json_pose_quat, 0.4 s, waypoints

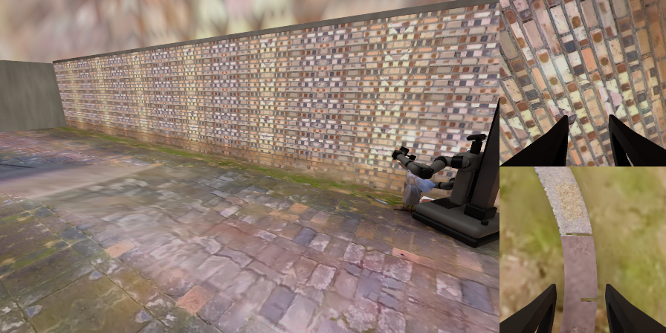R 561 -178 21, 51 3 -86, 28 -95 13, 41. L 458 175 569, 41 -90 -16, 21 26 -94, 35. Base. Camera -1045 2278 1124, 89 -35 -30, -37 -93 0
{"right": {"position": [0.561, -0.178, 0.021], "rotation": [0.025, 0.951, 0.154, 0.266], "gripper": 0.041}, "left": {"position": [0.458, 0.175, 0.569], "rotation": [0.232, -0.049, 0.761, -0.604], "gripper": 0.035}, "base": [0.000, 0.000, 0.000]}

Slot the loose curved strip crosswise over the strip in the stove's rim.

{"right": {"position": [0.562, -0.178, 0.019], "gripper": 0.042}, "left": {"gripper": 0.036}, "base": [0.000, 0.000, 0.001]}
